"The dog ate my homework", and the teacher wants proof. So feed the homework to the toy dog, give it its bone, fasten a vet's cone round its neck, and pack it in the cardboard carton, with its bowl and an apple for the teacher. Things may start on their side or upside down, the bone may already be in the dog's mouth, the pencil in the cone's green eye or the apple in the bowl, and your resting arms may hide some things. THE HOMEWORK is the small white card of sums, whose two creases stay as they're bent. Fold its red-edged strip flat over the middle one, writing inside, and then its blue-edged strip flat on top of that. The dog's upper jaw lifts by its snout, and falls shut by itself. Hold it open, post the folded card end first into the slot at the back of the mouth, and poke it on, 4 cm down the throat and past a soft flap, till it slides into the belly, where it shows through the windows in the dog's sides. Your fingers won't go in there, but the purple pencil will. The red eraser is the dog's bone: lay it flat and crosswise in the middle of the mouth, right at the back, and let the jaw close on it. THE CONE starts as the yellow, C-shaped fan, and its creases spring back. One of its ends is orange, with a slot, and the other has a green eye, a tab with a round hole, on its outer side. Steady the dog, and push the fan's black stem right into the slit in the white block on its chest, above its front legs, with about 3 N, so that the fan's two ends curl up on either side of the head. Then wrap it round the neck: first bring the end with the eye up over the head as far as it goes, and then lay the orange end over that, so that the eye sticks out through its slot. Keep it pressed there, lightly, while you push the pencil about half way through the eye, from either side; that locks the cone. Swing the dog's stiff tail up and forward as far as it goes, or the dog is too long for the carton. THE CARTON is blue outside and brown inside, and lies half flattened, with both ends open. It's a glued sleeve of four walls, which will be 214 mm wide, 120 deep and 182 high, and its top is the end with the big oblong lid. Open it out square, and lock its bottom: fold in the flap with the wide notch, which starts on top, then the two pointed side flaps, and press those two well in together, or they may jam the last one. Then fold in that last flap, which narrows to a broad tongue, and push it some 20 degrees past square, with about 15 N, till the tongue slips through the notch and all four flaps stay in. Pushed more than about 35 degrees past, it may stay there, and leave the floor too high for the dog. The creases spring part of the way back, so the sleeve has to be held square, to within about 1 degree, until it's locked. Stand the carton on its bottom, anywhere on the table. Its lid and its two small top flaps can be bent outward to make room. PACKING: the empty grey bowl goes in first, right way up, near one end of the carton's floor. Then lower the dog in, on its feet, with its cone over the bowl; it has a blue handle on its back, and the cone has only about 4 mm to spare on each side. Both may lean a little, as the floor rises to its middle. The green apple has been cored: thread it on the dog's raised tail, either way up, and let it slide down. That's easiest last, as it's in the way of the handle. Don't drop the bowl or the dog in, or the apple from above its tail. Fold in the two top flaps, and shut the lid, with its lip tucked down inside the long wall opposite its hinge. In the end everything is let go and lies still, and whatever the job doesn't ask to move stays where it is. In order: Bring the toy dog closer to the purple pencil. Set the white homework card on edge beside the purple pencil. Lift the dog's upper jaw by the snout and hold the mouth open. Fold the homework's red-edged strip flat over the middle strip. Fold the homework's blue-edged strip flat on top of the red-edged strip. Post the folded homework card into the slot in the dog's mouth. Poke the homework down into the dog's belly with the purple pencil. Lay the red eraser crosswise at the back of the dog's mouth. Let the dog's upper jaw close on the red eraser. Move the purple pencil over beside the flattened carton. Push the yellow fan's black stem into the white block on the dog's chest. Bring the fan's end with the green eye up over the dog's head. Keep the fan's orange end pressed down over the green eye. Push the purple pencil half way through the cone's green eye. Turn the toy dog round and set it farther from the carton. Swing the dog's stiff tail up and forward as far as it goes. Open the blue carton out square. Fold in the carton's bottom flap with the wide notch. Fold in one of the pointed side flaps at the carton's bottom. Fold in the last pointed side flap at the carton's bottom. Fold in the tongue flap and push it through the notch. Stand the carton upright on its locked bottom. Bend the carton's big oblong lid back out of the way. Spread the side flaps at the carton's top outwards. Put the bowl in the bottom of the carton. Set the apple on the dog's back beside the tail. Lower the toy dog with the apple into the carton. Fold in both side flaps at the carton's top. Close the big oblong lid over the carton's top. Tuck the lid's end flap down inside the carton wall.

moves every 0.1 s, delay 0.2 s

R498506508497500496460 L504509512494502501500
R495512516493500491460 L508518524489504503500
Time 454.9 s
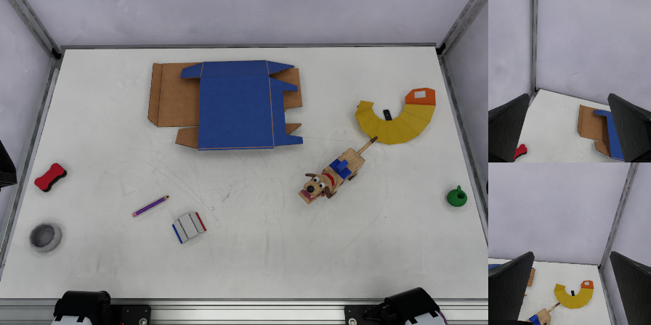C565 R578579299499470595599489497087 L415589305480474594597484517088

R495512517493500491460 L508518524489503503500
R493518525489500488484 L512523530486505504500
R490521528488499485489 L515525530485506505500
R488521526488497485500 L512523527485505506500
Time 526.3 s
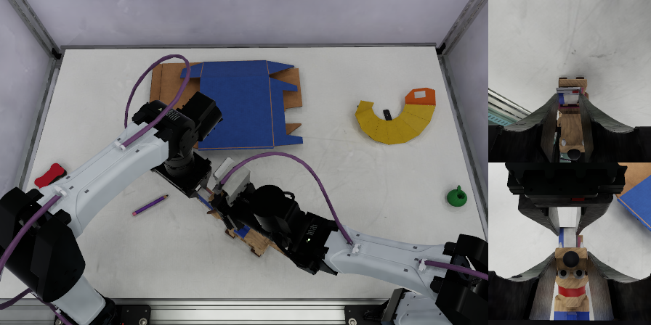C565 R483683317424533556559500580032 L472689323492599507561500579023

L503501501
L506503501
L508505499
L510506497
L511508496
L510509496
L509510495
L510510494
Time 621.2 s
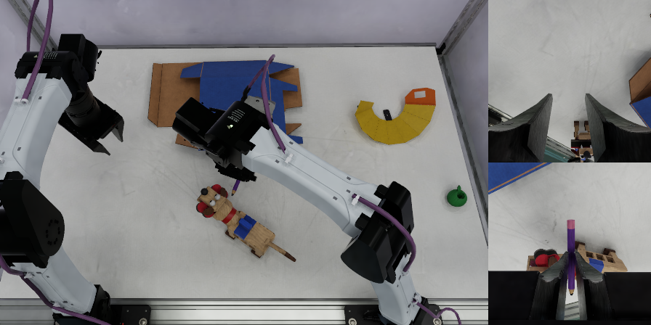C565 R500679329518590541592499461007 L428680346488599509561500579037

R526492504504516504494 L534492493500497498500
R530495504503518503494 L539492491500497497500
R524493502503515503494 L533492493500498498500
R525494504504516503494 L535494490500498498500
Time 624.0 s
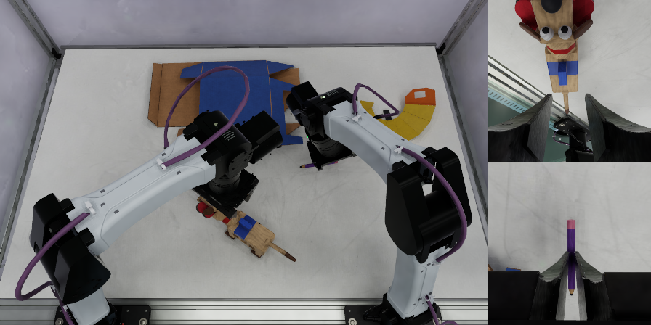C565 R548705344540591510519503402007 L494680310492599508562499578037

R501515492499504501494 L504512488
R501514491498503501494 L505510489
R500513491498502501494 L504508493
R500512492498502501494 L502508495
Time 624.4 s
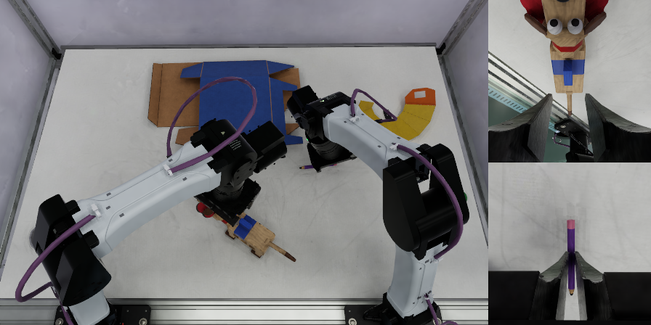C565 R548709345540591510516504401007 L495682308490599506561501579037

R500512491497502501494 L501509496
R501513491497502501494 L501510496
R501510490497502501494 L501507496
R501507490497502501494 L501504496
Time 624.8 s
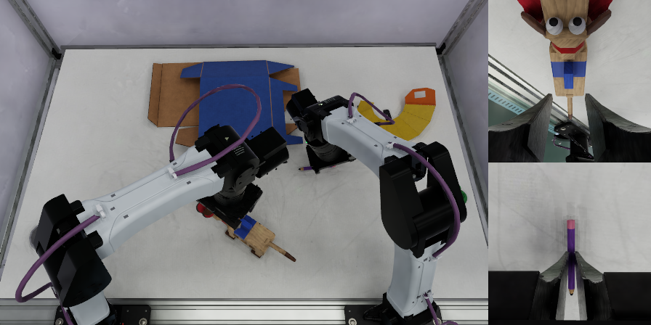C565 R548712346540591511516505401007 L496685307490599506561501579037

R500504490497502501494 L501500496
R500503490497501501494 L501500496
R501503489497501500494 L500500495
R501503489497501500494 L500500495
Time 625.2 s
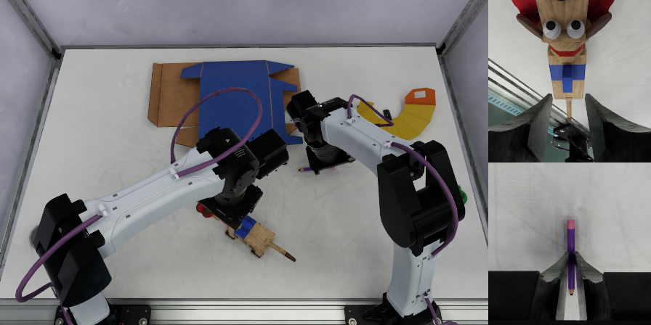C565 R548714346539591510515504401007 L496687307491599506561501579037

R501503489497501500494 L500500495
R501503489497501500494 L499500495
R501503489497502500494 L499500495
R501503489497502500494 L499500495
R502503489497502500494 L499500495
R502503489497501500494 L499500495
R502503489497501500494 L500498496
R501503488497501500494 L500497496
R501502488496501500494 L500497496
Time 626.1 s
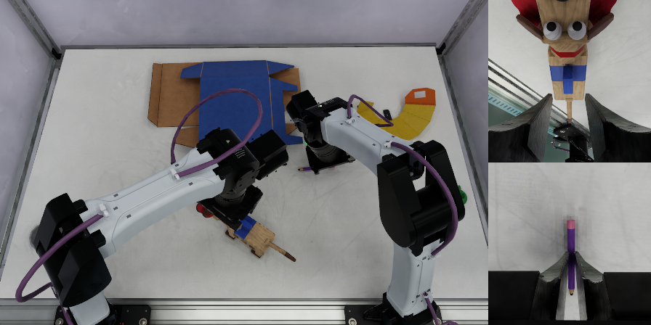C565 R548714346539591511515505401007 L496687307491599506561501580037

R501502488496501500494 L500497497
R502502489497501500494 L500497497
R501502488497501500494 L500497497
R501502488496501500494 L500497497
R501502488496501500494 L500497496
R502502489497501500494 L500497497
R502502489497501500494 L500497498
R502502489496501500494 L500496498
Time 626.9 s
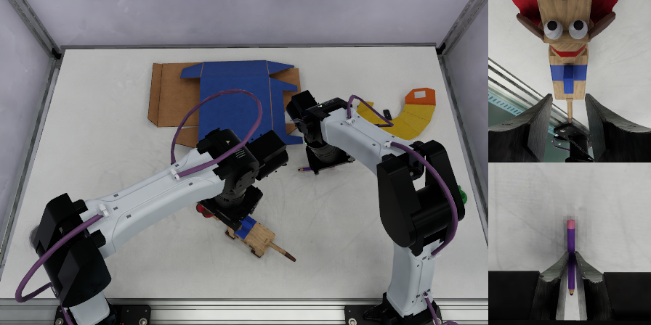C565 R548714346539591511515505401007 L496687307491599505561501580037

R501502488496501500494 L500496498
R501502488496501500494 L500496498
R501502489497501500494 L500496499
R501490495497501500524 L499504498
R501478501497501500524 L498512497
R501472505497499499521 L498517497
R503470506496497498500 L501517499
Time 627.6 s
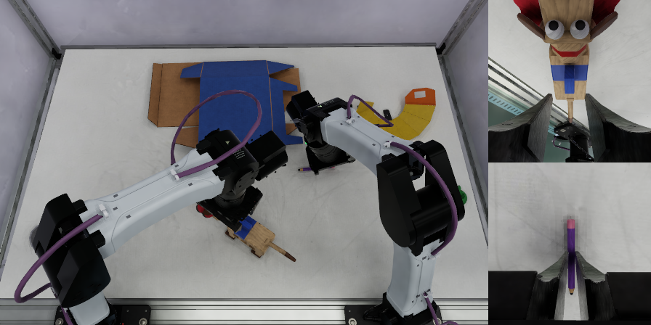C565 R548713346539591511515505401018 L496688306491599505561501580037

R506480498494492495500 L504514501
R510490492492489492500 L505513502501500497500
R513494492492483489500 L504508502
R516492497493479486500 L503504501
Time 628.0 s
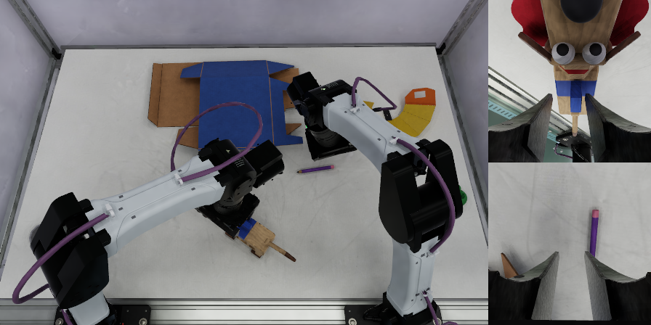C565 R547706352538591514517508402029 L495694305490599504561502580037

R517489502494475484500 L503501501
R517488506495474482500
R518488508496473481500
R518488511496474480500
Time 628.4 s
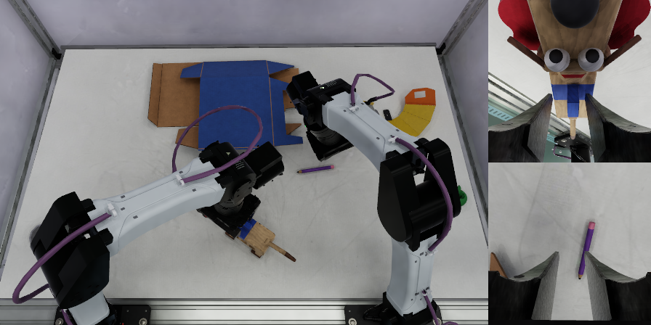C565 R550705352544588516534500406029 L495696306492600505561501580037

R517487512496474480500
R517487513495474479500
R516486513495474478500
R515485514495475477500
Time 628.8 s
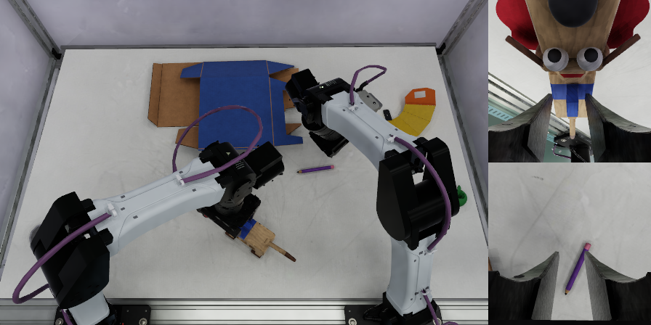C565 R554703355552582524554490416029 L496696306492600505561501580037

R514484514495476477500
R513485514494476476500
R512485514494477475500
R512484513493478475500
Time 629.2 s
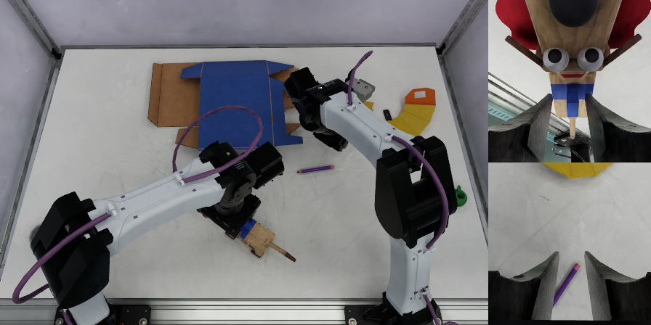C565 R559702359560574532568475431029 L496696306492600505561501580037

R512485512492479474500
R512485510491480473500
R512486509491482472500
R511486508490483472500
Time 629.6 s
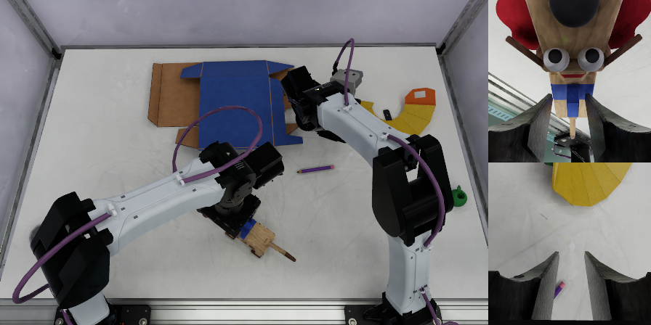C565 R563698364567562540573454449029 L496696306492600505561501580037

R510488506490485473500
R509489504490487474500
R507490502492489478500
R504490501493491481500
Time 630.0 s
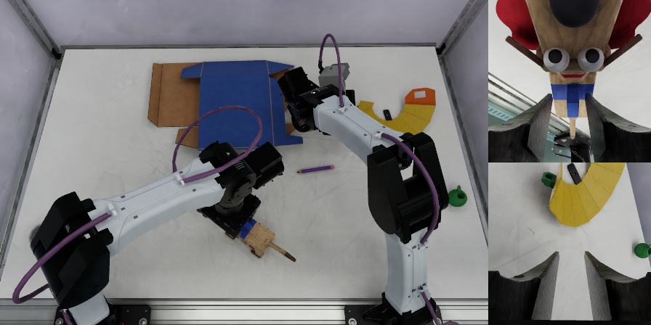C565 R566697367572552545568437463029 L496696306492600505561501580037

R501496504496494485500
R498500507497495488500
R497504508498497491500
R495502507500497493500
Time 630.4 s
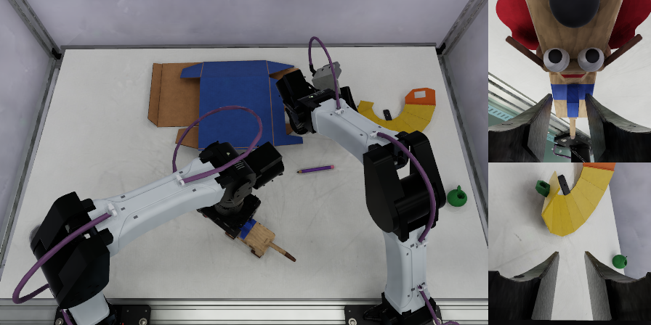C565 R568696369576545547561425473029 L496696306492600505561501580037

R495497508502498495500
R494493509504499497500
R494494509504499497500
R494496508503499498500
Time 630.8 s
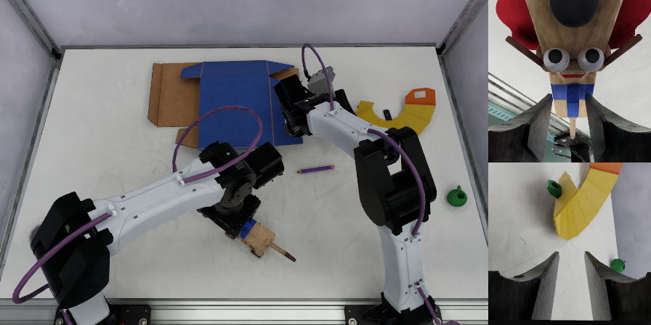C565 R568700370577543547558422477029 L496696306492600505561501580037

R495497506503499497500
R496494505503500498500
R496492504503500498500
R497490503503500498500
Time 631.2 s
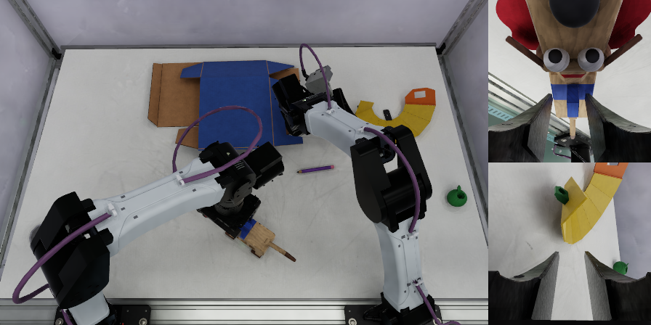C565 R568702372577543548558421478029 L496696306492600505561501580037

R497490501503500498500
R498490500503500498500
R498490500503500498500
R498491500503500498500
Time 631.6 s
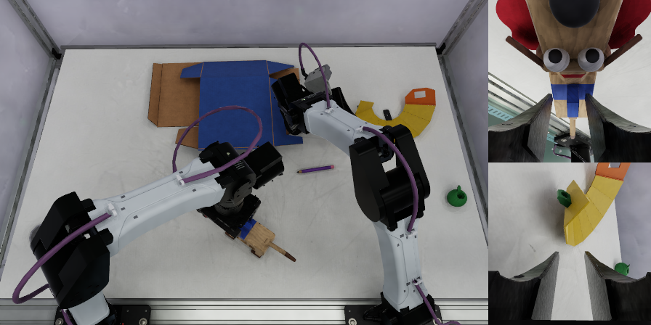C565 R567702373577542548558422477029 L496696306492600505561501580037

R498491500503500498500
R498491500503500498500
R498491499502500497500
R498491499502500497500
R498491499502500498500
R498492499
R497492499
R497492500
R497492500
R497492499
R497492499
R497492500
R497492500
R497492500
R497492499
R497492499
R497492500
R497493500
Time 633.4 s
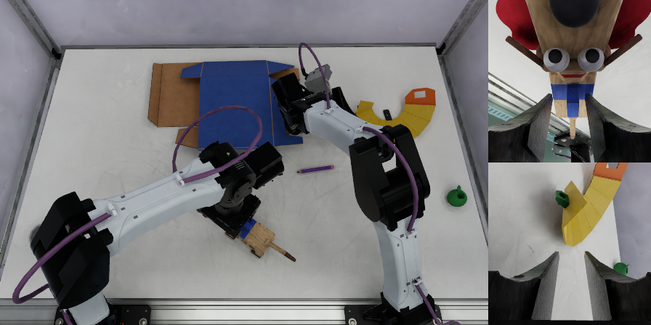C565 R567702373577541548557421476029 L496696306492600505561501580037

R499497502
R501501504
R504504506
R506508507500501498500
R511510507
R513510507
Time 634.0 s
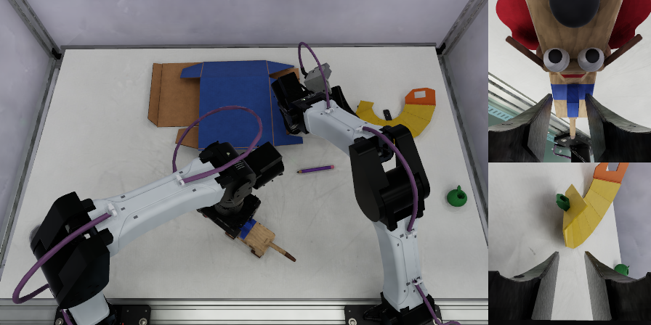C565 R567702374577541549557422476029 L496696306492600505561501580037

R512505506
R511501507
R509502506
R509504505
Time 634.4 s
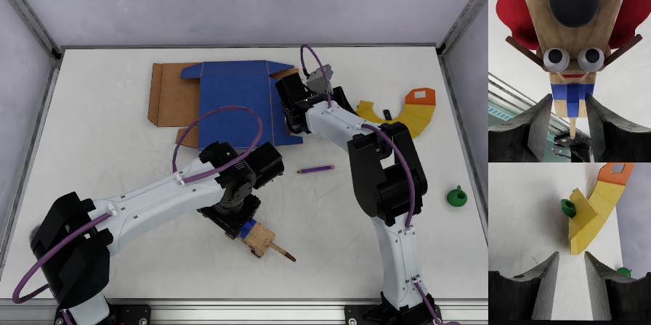C565 R570705376578541548556421476029 L496696306492600505561501580037

R507504503
R507506502
R509507502
R511508502
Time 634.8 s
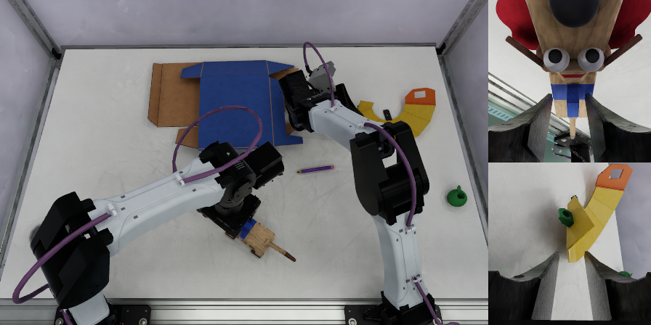C565 R571705378578540549556421475029 L496696306492600505561501580037

R509508500
R506508498
R503507497
R503508496
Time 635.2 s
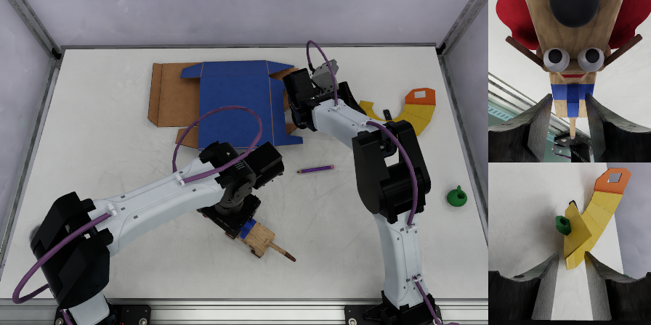C565 R573705380578539548555421474029 L496696306492600505561501580037

R503508496
R503508496
R503508496
R503508496
R503508496
R503507496
R503507496
R502506496
R502506497
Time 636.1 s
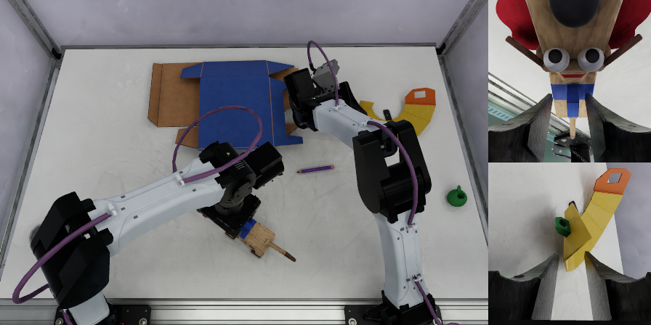C565 R574705380578539548555421474029 L496696306492600505561501580037

R502506497
R502505497
R501505497
R501505497
R502505497
R502505497
R502505497
R501505497
R502505497
R502505497
R502505497
R502505497
R503507496
R503509495498500502500
R502508497
R502508497
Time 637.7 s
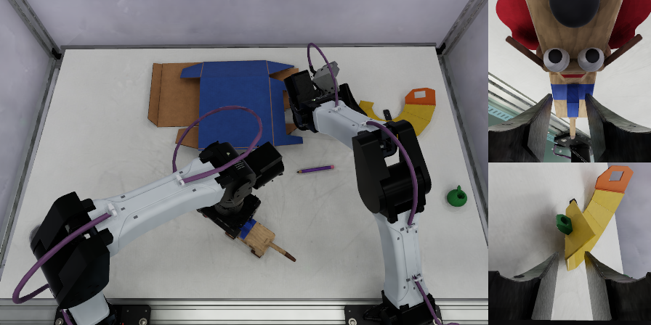C565 R574706379579539548555420475029 L496696306492600505561501580037

R502510497498500502500
R502509497498500502500
R501507498498500503500
R500506498499500503500
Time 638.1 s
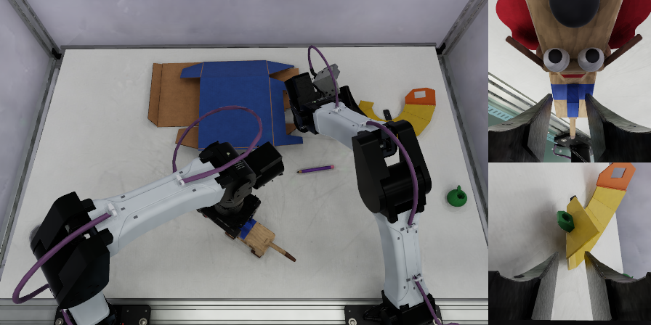C565 R574707378579539547555420476029 L496696306492600505561501580037

R500506498499500503500
R499505498
R499505498
R500505498
R500505498
R499505498
R499505498
R499505498
R499505498
R500505498
R500505498
R500504498
R501503498
